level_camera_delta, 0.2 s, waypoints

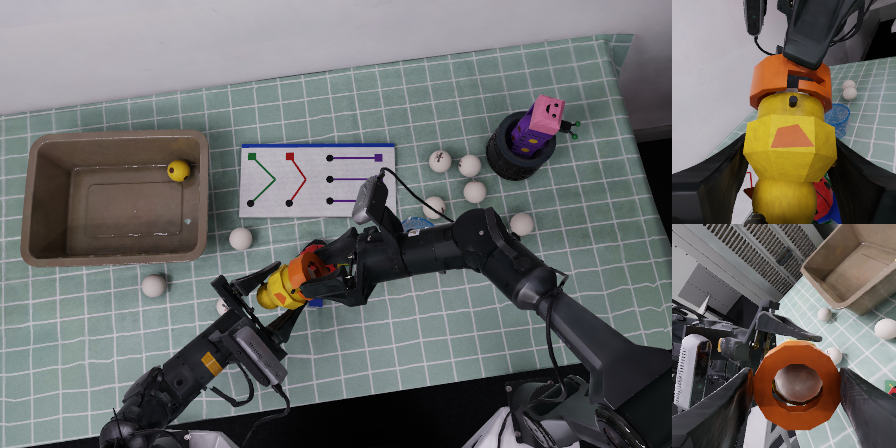R -28 763 112, -91 40 -13, 19 66 73, 61. L -71 802 95, 73 17 67, 59 35 -73, 58. Camera 1002, 0 97 23, 100 0 0

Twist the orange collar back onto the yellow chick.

R494506498498499500489 L502498500500501500489
